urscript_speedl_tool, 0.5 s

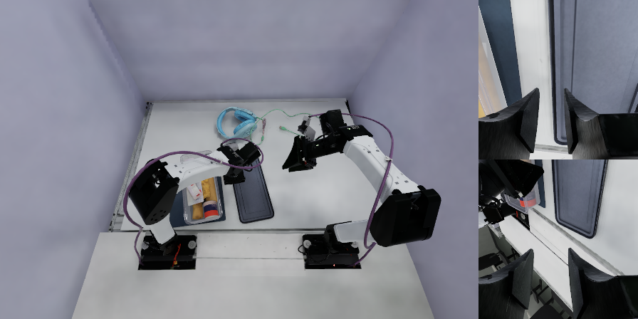R 176 646 352, -74 67 11, 68 73 10, 38. L -29 779 359, -9 92 39, 98 2 19, 26. Camera 846, 0 86 51, 100 0 0

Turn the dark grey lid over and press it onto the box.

speedl(in_tool([0.000, -0.003, 0.000, 0.07, 0.00, 0.02]), a=5) # right
rq_move(153) # right
speedl(in_tool([-0.003, 0.000, 0.015, 0.00, -0.08, 0.00]), a=5) # left
rq_move(184) # left
